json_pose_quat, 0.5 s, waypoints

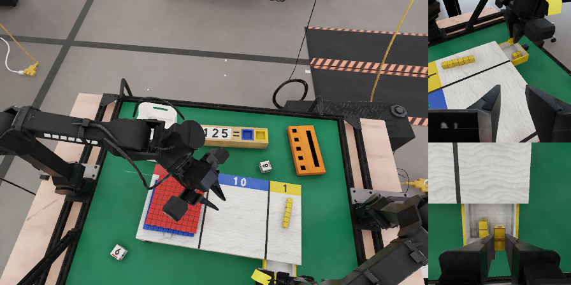R -209 -179 110, 16 -2 -99, -5 -100 1, 13. L -58 15 243, -43 -70 -56, -86 51 1, 23. Camera -198 21 824, 45 3 -89, 9 -100 2
{"right": {"position": [-0.209, -0.179, 0.110], "rotation": [0.007, 0.996, -0.027, 0.081], "gripper": 0.013}, "left": {"position": [-0.058, 0.015, 0.243], "rotation": [0.409, 0.440, -0.768, 0.225], "gripper": 0.023}}

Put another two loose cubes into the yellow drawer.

{"right": {"position": [-0.208, -0.179, 0.072], "rotation": [0.007, 0.996, -0.025, 0.084], "gripper": 0.000}, "left": {"rotation": [0.409, 0.438, -0.768, 0.226], "gripper": 0.024}}
